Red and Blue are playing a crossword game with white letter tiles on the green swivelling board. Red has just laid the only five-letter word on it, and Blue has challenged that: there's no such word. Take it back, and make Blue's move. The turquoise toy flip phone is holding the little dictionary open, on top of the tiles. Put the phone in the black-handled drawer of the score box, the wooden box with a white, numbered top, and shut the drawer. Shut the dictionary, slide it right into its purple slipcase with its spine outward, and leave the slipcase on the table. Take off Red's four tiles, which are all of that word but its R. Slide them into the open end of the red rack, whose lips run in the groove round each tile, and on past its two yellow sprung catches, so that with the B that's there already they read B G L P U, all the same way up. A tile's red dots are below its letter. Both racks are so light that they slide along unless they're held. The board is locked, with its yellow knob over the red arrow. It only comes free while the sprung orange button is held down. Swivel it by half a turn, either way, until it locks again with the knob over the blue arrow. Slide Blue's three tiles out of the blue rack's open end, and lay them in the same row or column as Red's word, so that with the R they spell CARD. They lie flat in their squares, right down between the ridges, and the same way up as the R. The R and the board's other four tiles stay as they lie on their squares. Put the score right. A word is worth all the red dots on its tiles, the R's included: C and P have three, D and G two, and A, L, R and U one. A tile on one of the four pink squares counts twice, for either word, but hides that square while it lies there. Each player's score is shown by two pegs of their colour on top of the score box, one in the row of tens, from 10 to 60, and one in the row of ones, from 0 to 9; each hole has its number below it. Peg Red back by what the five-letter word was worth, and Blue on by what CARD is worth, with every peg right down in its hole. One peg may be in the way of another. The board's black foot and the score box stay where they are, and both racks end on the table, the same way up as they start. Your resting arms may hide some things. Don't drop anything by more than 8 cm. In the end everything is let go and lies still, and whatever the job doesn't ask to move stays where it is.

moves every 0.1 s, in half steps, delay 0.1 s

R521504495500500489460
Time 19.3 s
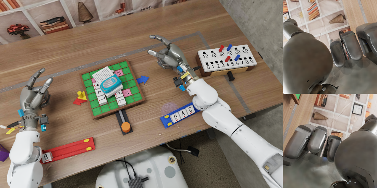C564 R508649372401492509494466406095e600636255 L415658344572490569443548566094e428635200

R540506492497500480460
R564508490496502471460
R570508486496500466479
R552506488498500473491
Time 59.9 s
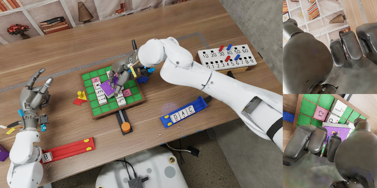C564 R476670337488585448529453417050e583616292 L415658344572490569443548566094e428635200

hold
R499478504506490500500 L489502485496500509500
R495456507512480502500 L476502469491500518500
R495450513517472505540 L461504451485500528500
R497458514519468505540 L456504442482502534500
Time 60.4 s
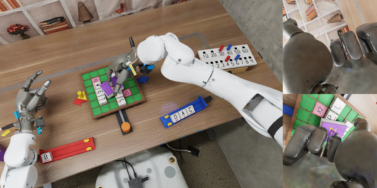C564 R475665337491587451538458418059e584615293 L412658340572499569439546564094e425633196

R503478510512480502525 L471502459489502522500
R503490508513480501507 L471504459489502522500
R503494503516472502500 L466508450485502528500
R504494506512480502500 L466504461489500524500
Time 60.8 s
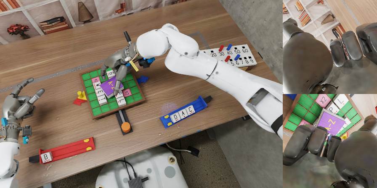C564 R474661337497591460554467422091e585611295 L405659331572519567432540561094e417627186

R505498510512482502500 L471502459489500524500
R500502511514476503500 L466508448485502527500
R500502511512478502500 L462504453489500524500
R499502513513480501500 L464504454489500524500
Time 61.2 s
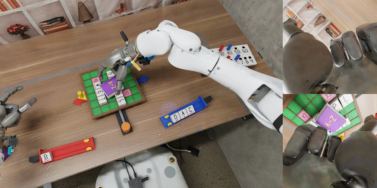C564 R474661338501595468566475429091e585609296 L398660323567537565426532558094e411619178

R496500509514476503500 L463508445486502525500
R495500509514478503500 L459506445486502525500
R498502512512480502500 L459506445489500524500
R496500509512478502500 L459506441489500524500
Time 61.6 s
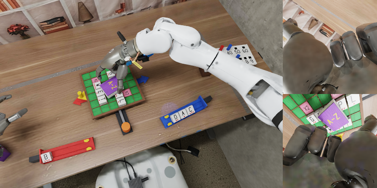C564 R473661340503597477577483439091e583607298 L390661313560552561421525556094e407610172

R496500509514478503500 L456508438486502525500
R497498507510486502500 L471506459492502516500
R497500507508486501500 L470506461492500516500e501482475
R497500507510482502500 L462508449490500520500e506480468
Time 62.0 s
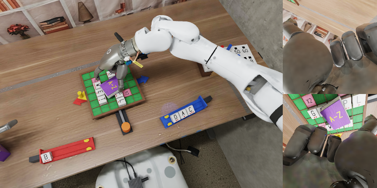C564 R473661341504599485585489448092e581605300 L383662304552564557419517556094e404601166

R496500509512480502500 L453506439489500522500
R496498509508486501500 L468504455492500514500
R496498509508484501500 L466508455490500515500
R496500509512480502500 L461510446488502519500e515498467
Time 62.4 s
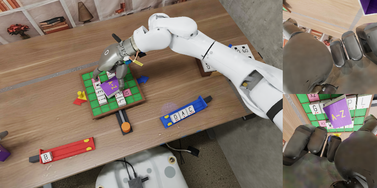C564 R472662342504600492591493459092e578603301 L376663294544573552417510555094e405597161

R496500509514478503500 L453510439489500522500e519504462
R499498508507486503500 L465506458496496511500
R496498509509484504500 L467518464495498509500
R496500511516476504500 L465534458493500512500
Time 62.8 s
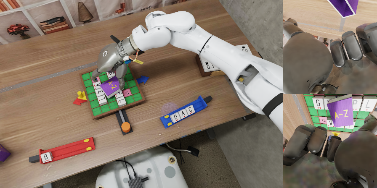C564 R471662343503600500596498471092e574600303 L369664285535581548416504555094e407596156

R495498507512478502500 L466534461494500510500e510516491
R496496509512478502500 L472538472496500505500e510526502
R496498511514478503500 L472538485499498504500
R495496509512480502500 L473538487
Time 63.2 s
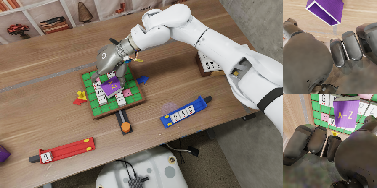C564 R471663344500599510599502487092e568597305 L363671279530584545417501555094e408599156

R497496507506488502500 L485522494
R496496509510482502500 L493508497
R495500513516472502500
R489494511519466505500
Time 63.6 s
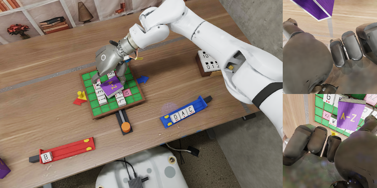C564 R470664345496598518600504502092e563592306 L360675277529585544416501554094e408601157

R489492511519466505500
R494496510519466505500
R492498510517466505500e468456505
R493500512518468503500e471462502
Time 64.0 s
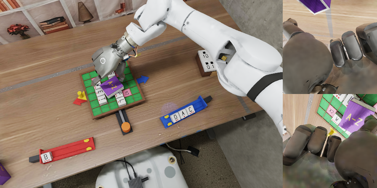C564 R468663347485595528596507526092e556585308 L360675277529585544416500554094e408601157

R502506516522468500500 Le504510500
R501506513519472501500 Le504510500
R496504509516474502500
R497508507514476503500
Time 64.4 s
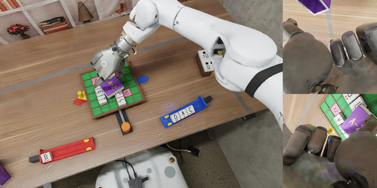C564 R467664349477591536588504547092e551581308 L360675277529585544416500554094e409602157

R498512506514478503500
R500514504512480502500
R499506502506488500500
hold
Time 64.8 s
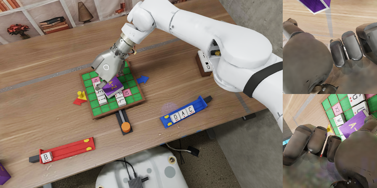C564 R467667349470587539580501560092e550580307 L360675277529585545416500554094e409602157

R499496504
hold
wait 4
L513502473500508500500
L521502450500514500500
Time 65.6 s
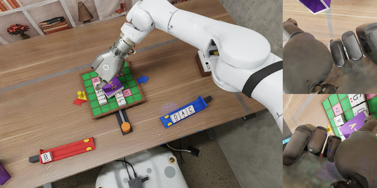C564 R466666350470587539580501560092e549580307 L361675277530584544417500556094e409602157

L513510449498510499500
L509510454498506499500
L512506459500508500500
L512506459500508500500
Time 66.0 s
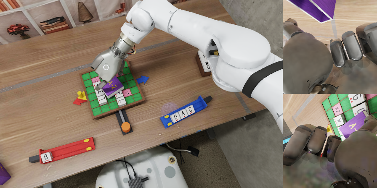C564 R466666350470587539580501560092e549580307 L364675269533584542421500562094e410600154

L507506466
L505504472497504501500
L504504478
L505502483500504500500
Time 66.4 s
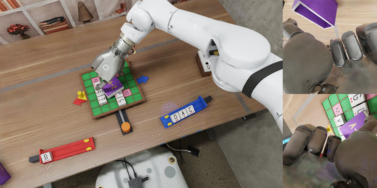C564 R466666350470587539580501560092e549580307 L366675263534585541424500565094e411599151

L505504483
L503504482500502500500
L505504481498502499500
L503502486
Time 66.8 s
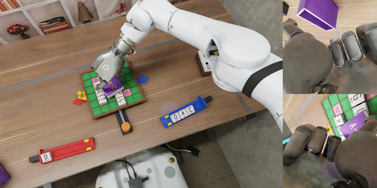C564 R466666350470587539580501560092e549580307 L367676261535585540425500567094e411599151

L501504492
L501502496
hold
hold
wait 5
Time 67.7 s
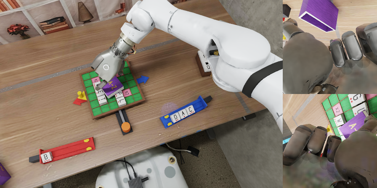C564 R466666350470587539580501560092e549580307 L367676259536585539426500567094e411599150

L501514498
L503528497
L502536501
L499534504
L496532505
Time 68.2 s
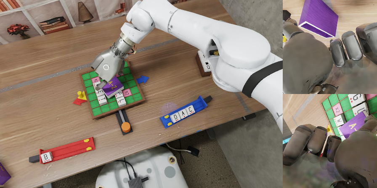C564 R466666350470587539580501560092e549580307 L368681259536585539426501567094e412601152

L493532506
L496520505502500501482
L496506505502500501482
L497498503500500500493
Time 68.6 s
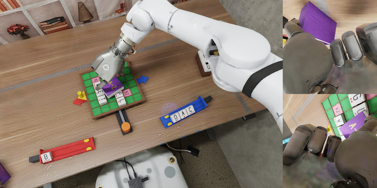C564 R466666350470587539580501560092e549580307 L368686259536584540426500567083e412605155

hold
hold
hold
L499474508493500508506
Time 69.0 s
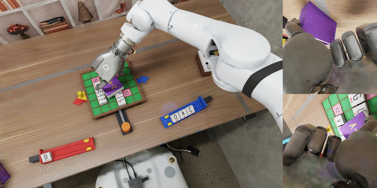C564 R466666350470587539580501560092e549580307 L367686259536584540426500567082e411604155

L499448514483500515500
L519446533477502521500
L538464547472504523500
L552478554469506524500
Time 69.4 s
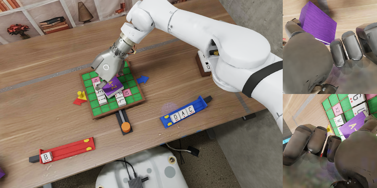C564 R466666350470587539580501560092e549580307 L367679263525593528424501565082e409594151

L551480561471506525500e484478519
L550482565473508526500e477488538
L546480569473506524500
L545480571473506526500
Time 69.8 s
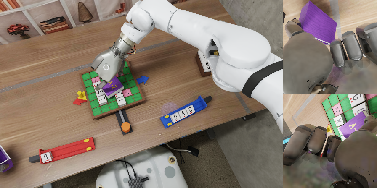C564 R466666350470587539580501560092e549580307 L375677273509599506426502567082e405588156

L547484568473506526500e458468604
L547488561471506525500e471528590
L543488562471504525500
L547486572469500529500e498622600
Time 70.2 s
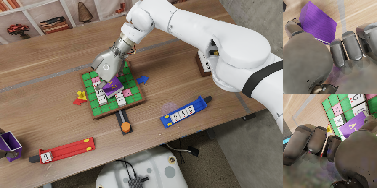C564 R466666350470587539580501560092e549580307 L381676282493599488427503568082e399586171

L564482585467500530500e507634625
L579482595468500528500e515628650
L586480598470500527500e522606663
L581486585473498524500e529576657
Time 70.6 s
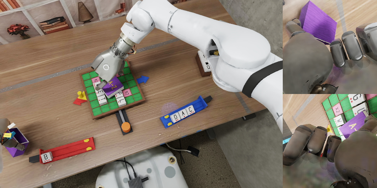C564 R466666350470587539580501560092e549580307 L386676289477592468425504566082e401603185

L567496565478498519500
L547510540478496517500
L537514527478494517500
L528510517488496508500
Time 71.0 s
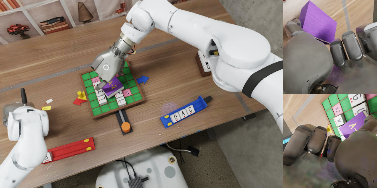C564 R466666350470587539580501560092e549580307 L398677300466582453423505564082e406612211

L509502510485494518500e485360644
L506504507480490524500e521354671
L513506511476490527500e559376680
L506500517476488534500e590398672
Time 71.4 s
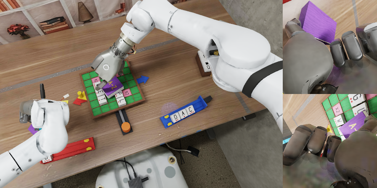C564 R466666350470587539580501560092e549580307 L407681302467577445421509561082e407598231

L485486518486492531500e574426619
L489482528492498525500
L507500516492494516500
L520510510489494511500
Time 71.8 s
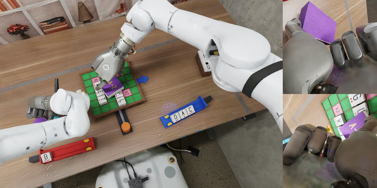C564 R467666350470587539580501560092e549580307 L408682304459564435417503555082e419587252

L510504508495498509500
L505500508495498507500
L508504507493496506500
L511504511493496506500e547496527
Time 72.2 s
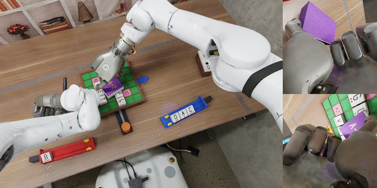C564 R466666350470587539580501560092e549580307 L411683305458559431415502553082e428588258

L512506509493496506500e549498523
L508500514495500509500
L506500513497500507500
L504504501
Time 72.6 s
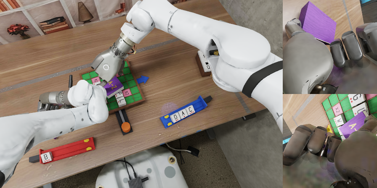C564 R466666350470587539580501560092e549580307 L413684307457554427414500551082e436588262

Le510496506
Le505492504
L498494506
L499496504
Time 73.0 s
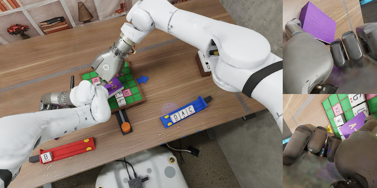C564 R466666350470587539580501560092e549580307 L413685307457553427414500551082e439589262

hold
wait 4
L501504498
L500510494500498500500
L500512494
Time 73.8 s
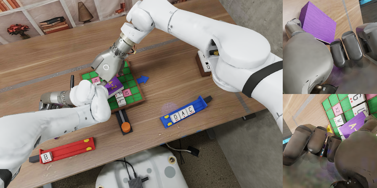C564 R466666350470587539580501560092e549580307 L413685307457553427414500551082e439588262

L500516494
L499516497499498497500e517498507
L499512497e518490509
hold
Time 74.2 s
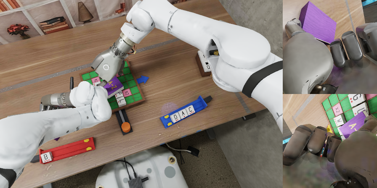C564 R466666350470587539580501560092e549580307 L413687306459553426413501549082e440589263

hold
hold
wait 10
R504516500
R507530498
